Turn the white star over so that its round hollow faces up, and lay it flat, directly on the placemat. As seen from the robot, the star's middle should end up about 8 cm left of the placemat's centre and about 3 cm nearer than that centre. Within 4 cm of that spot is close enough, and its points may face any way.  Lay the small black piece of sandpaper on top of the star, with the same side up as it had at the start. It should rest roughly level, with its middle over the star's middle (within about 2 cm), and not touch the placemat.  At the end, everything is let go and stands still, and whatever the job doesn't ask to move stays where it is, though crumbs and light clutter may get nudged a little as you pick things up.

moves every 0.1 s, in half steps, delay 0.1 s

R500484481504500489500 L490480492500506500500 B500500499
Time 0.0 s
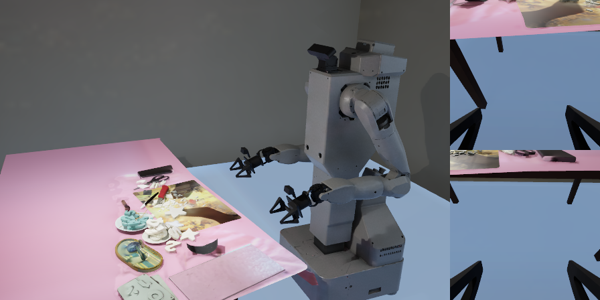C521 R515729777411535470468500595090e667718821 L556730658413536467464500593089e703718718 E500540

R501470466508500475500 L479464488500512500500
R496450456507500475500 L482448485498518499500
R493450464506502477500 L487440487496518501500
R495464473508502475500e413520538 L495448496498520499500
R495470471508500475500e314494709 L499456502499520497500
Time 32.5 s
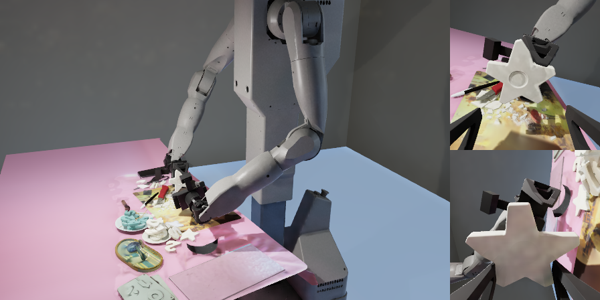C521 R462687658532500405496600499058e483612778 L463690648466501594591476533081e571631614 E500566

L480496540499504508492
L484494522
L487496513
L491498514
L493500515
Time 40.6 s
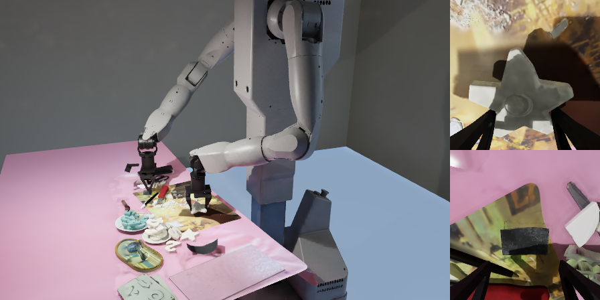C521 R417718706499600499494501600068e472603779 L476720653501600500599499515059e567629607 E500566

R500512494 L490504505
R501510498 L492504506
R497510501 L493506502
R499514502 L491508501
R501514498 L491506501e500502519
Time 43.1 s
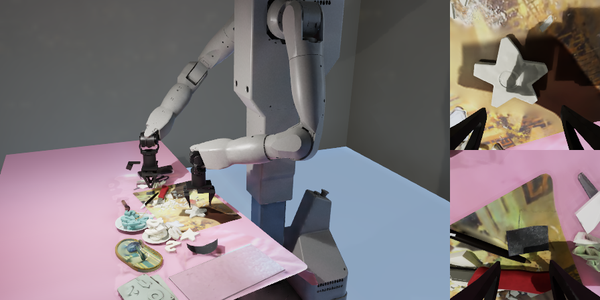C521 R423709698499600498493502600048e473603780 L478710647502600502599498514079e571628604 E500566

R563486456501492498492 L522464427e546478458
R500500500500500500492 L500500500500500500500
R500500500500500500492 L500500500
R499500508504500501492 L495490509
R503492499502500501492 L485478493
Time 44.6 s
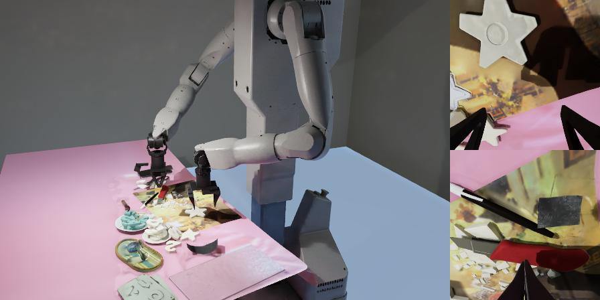C521 R430710693500600498490501599000e474604779 L483708640503600501599497515079e578625596 E500566

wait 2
R482492515500498500540 L511484474
R463486530500498500540 L521470450
R454484535499498502540 L525470439
R449498538499500502540 L535482434496500499500
R456516536499498502532 L538484439
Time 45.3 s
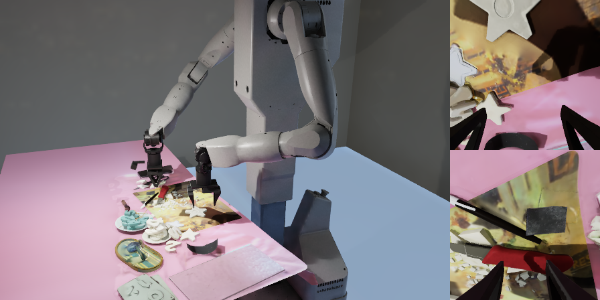C521 R424708698500600497488503599060e472603780 L484702628500600500599500516079e582621590 E500566

R461522533502498501516 L537484447
R480520514 L537488441
R497524501 L534486431497498501500
R505522491 L532488437
R505514491e491496490 L538490439
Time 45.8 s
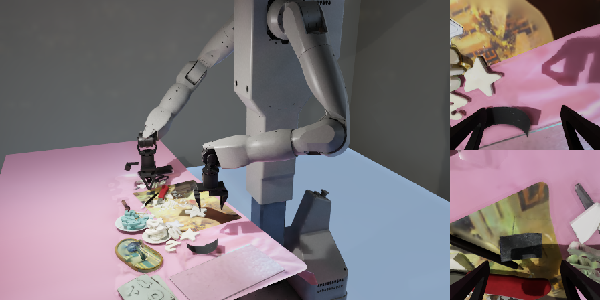C521 R418714703500600498488502599075e471602779 L491698614499600499599501516079e590615580 E500566

R504504495e489490496 L535490442
R496496499 L531488445500502500500
R490492499 L523494463
R494494500 L522496472
L517494474500500500500
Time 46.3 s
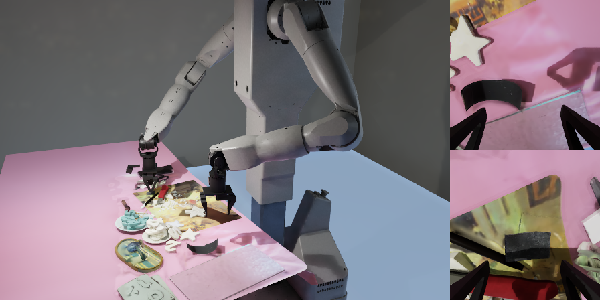C521 R419715702500600498486502599075e470602778 L496696602499600499599501515079e596608573 E500566

L519496475
L517496474
L513496479
L511496485
L510498489
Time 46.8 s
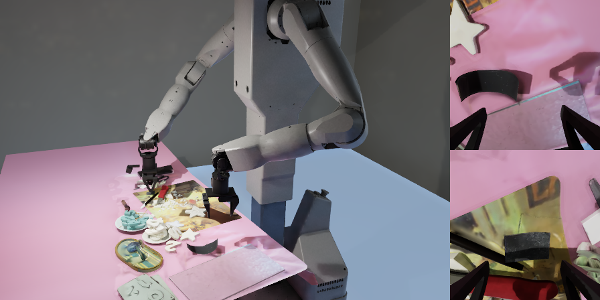C521 R419715702500600498486502599075e470602778 L498695597498600499599502515079e598605571 E500566

L511498487
L511498487
L510498489
L508498494
Re494490500 L506498500
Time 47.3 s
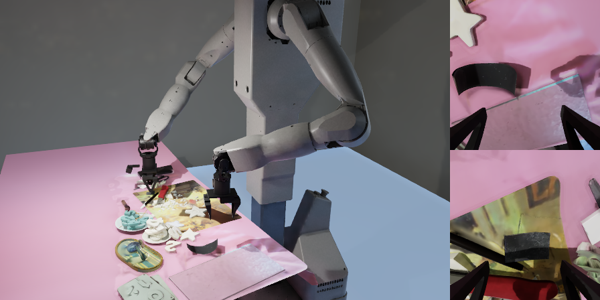C521 R419715702500600498486502599075e470602778 L500695594499600499599502515079e599604570 E500566

Re492490499 L504498501
R496496499 L504500501
hold
hold
hold
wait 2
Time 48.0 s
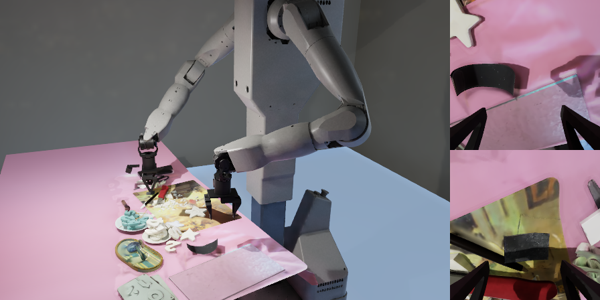C521 R419715702500600498487502599075e469601778 L500695595499600499599501515079e600604570 E500566

hold
hold
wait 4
R504510501492500499493
R506520502485500499493
R503518510492498499500
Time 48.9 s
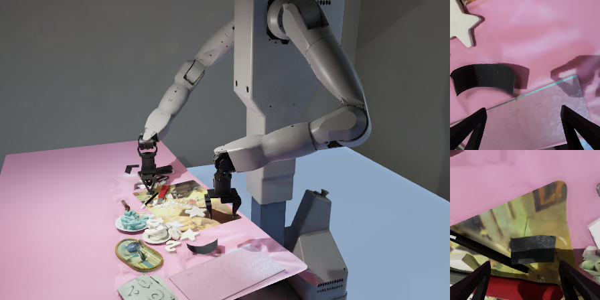C521 R418716699500600491487509599068e469601778 L500695595499600499599501515079e600604570 E500566

R505520516
R504516508498500499500
R502514501
R505514498498500499500
R506514496496498499500
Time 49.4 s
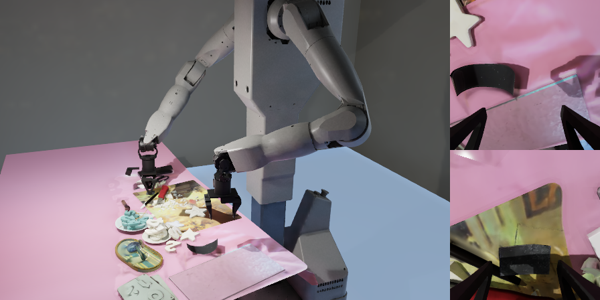C521 R418720702500599489487511599068e470602778 L500695595499600499599501515079e600604570 E500566

R507514498
R505510504
R504504501
R503500497
R503500497
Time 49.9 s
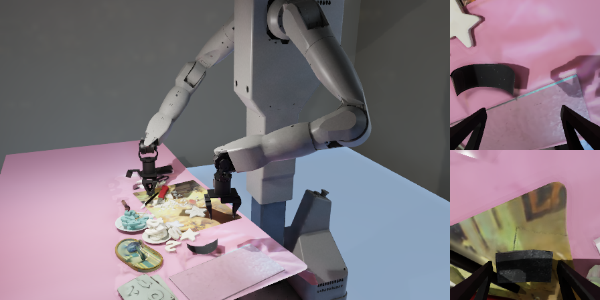C521 R418722702501599488487512598068e470602777 L500695595499600499599501515079e600604570 E500566

R503500497
R503500497
R503500497
R503500497
R503500497
R503498497
R503498499
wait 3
R507500498
R511500499
R510502501
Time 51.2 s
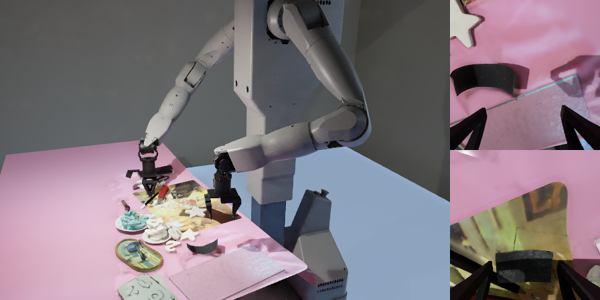C521 R418722702501599489486511598068e470603777 L500695595499600499599501515079e600604570 E500566

R510504501
R508504501
R508504501
R511502499
R511502499
R511502499
R508504501
R508504501
R511502499
R511502499
R509502499
R510504501
R511502499
R511502499
R511504498499502497495
R515504494497502497495
R515504493497500497492
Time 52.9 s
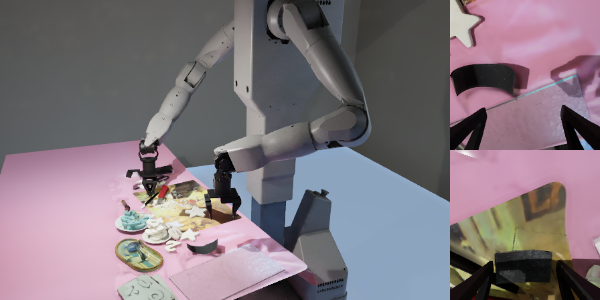C521 R418722703500599489487511599064e471603777 L500695595499600499599501515079e600604570 E500566

R515504492497500497492
R516504491497500497492
R516504491497500497492
R516504491497500497492
R516504491497500497495
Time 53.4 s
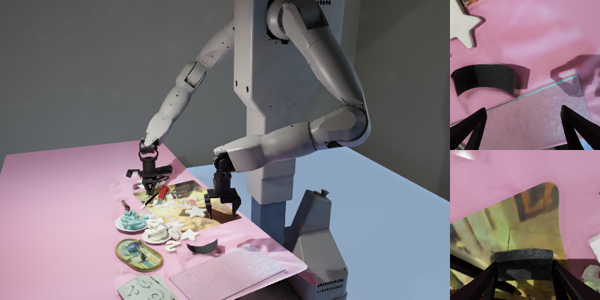C521 R418722704500599489487511599056e471603778 L500695595499600499599501515079e599604569 E500566

R516504491497500497506
R516504491
R516504491
R516504491
R516502489
R516502489
R516504491
R516504491
R516504491
R516504491496500494500
R516504491496500494500
R513472487496500494500
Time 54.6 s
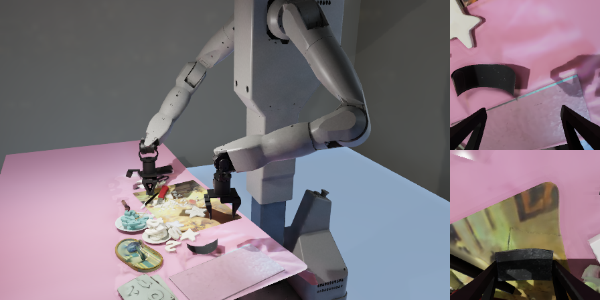C521 R418722704500599489487511599056e471602779 L500695595499600499599501515079e599604569 E500566

R508442488495500496500
R527430475
R537432470504498501500
R546452463504496501500
R551470456504494501500e517512499
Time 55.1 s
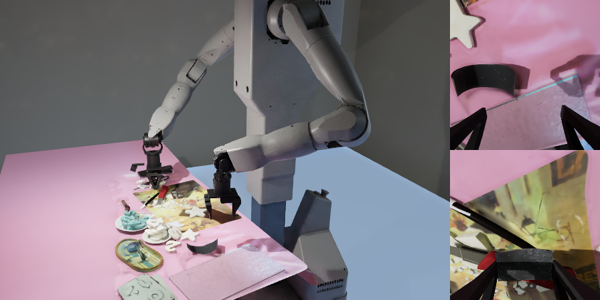C521 R428710695503599487486514598056e472601782 L500695595499600499599501515079e599604569 E500566

R549480460504494501500e518518491
R556488460504494499500
R553486461506492500500
R546484457506492502500
R547484455505492504500
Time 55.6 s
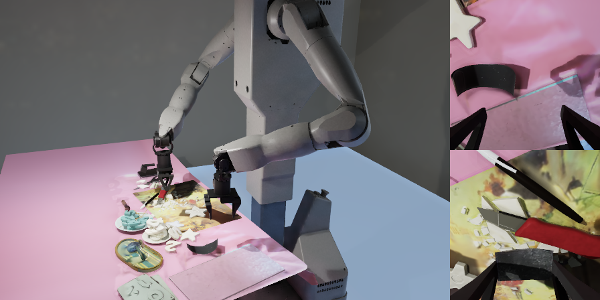C521 R440708685503599490481510598056e474604780 L500695595499600499599501515079e599604569 E500566

R549488455506492502500
R550490458506492502500
R549492455506492502500
R549492455506490502500e461484459
R546492457506492502500
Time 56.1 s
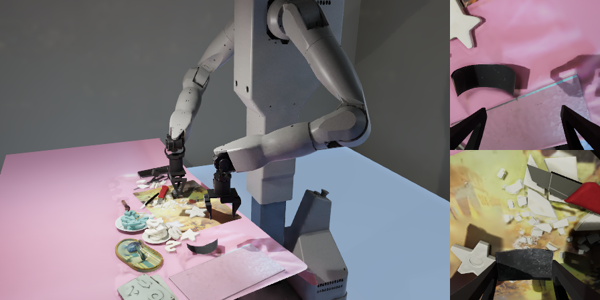C521 R459709673504600495473506596056e473607771 L500695595499600499599501515079e599604569 E500566

R527484450504494506500
R513480441502494507500
R517484449503494505500
R513488468503496503500
R507498479
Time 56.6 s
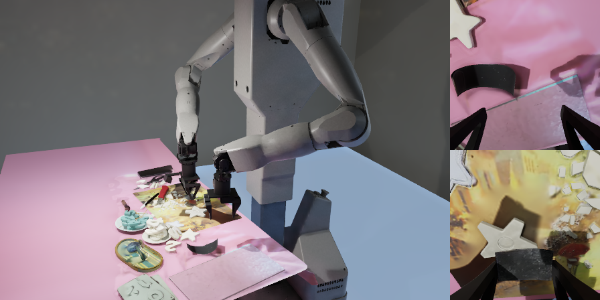C521 R468707662503600497469504595056e465604761 L500695595499600499599501515079e599604569 E500566

R504506487
R507510492
R513510494
R509506492
R504504495
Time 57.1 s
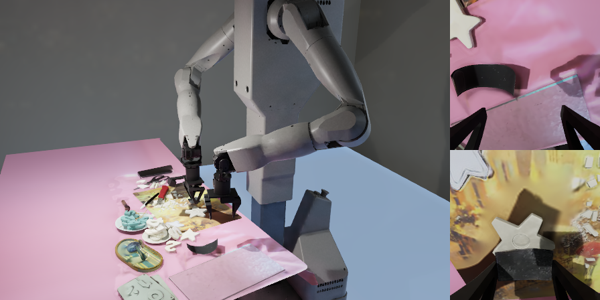C521 R472710657503600497468504595056e465606755 L500695595499600499599501515079e599604569 E500566

R499502497
R500504500
R503504499
R502502501
R497498503
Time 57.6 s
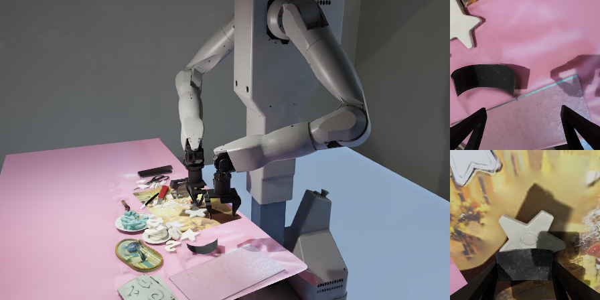C521 R475711655503600497468504595056e466607753 L500695595499600499599501515079e599604569 E500566

R492498506
R487496506
R489496507
R489496507
R489496507
R492496506
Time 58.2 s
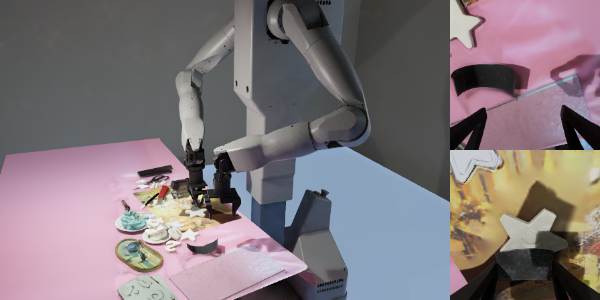C521 R475712655502600497468503595056e467607753 L500695595499600499599501515079e599604569 E500566

R495496503
R497498501
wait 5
R497510503501498503500
R494520504
R496524505502500501500
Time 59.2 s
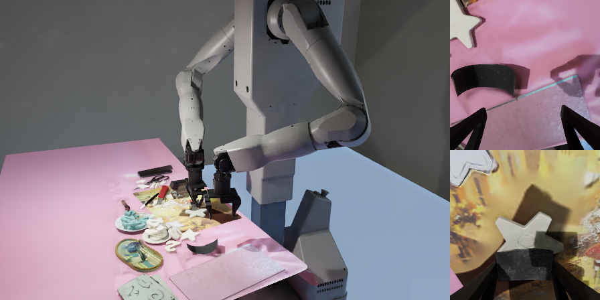C521 R473714657500600499468501595056e468608753 L500695595499600499599501515079e599604569 E500566

R503512499e527520503
R506510496e534524505
R513516504501500498500
R516520510
R505516504502500501500
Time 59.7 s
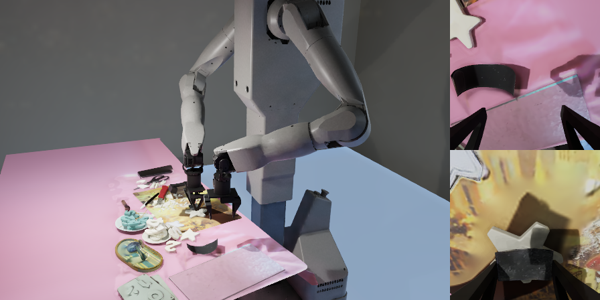C521 R472718658500600500468500595056e472611752 L500695595499600499599501515079e599604569 E500566

R501512496e524516498
R504508493e525516500
R513508500
R513506504
R506500500
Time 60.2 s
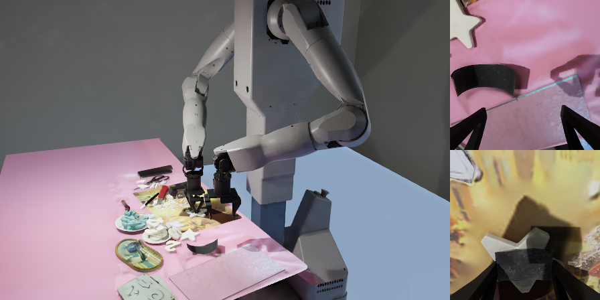C521 R472720658499600500468500595056e475613752 L500695595499600499599501515079e599604569 E500566

R503498497
R503496497
R503496497
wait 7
R500498500499500502525
R499498502499500502525
R499498502502500501514
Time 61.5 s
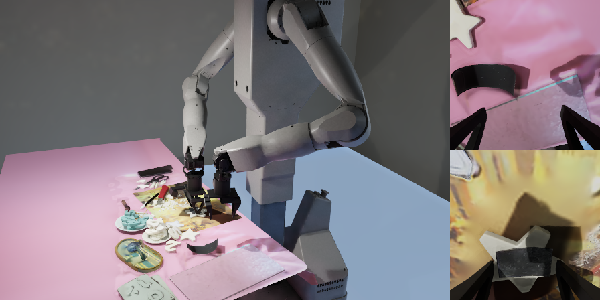C521 R472720657499600500468500595079e475614752 L500695595499600499599501515079e599604569 E500566

hold
hold
R496496499
R496498499
R494454506
R489410513
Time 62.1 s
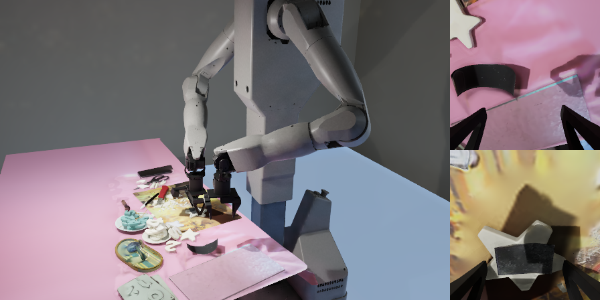C521 R474720658500600501468499595080e471611752 L500695595499600499599501515079e599604569 E500566

R468378527e373380525
R441362543e374364542
R445390545e404390540
R459424539e434420533
R476454528e465452522
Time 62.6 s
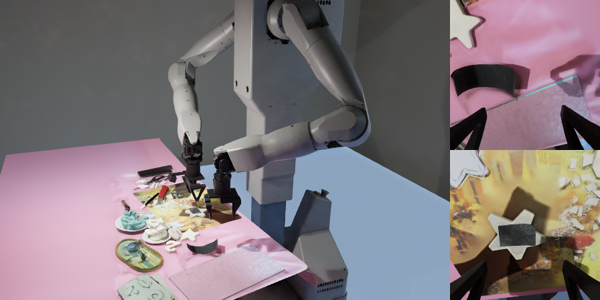C521 R469702662500600500468500595080e457597754 L500695595499600499599501515079e599604569 E500566

R487482508
R503500503
R509504503
R506502502
R504500501
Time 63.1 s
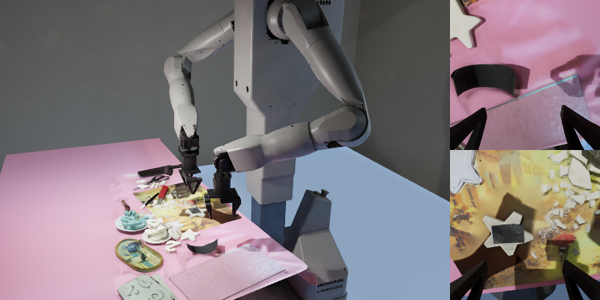C521 R467699663499600500468499595080e453592756 L500695595499600499599501515079e599604569 E500566

R504500501
hold
hold
hold
hold
hold
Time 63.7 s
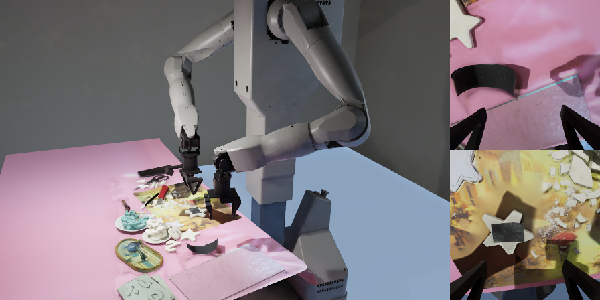C521 R468700663499600501468499595080e453592756 L500695595499600499599501515079e599604569 E500566

hold
hold
hold
hold
hold
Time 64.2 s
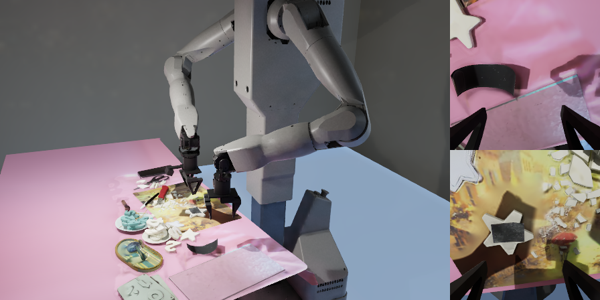C521 R468700663499600501468499595080e453592756 L500695595499600499599501515079e599604569 E500566

hold
hold
hold
hold
hold
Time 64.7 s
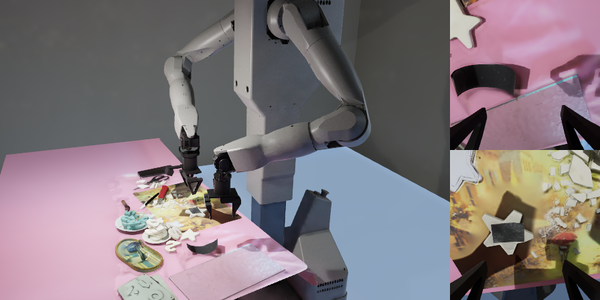C521 R468700663499600501468499595080e453592756 L500695595499600499599501515079e599604569 E500566

done
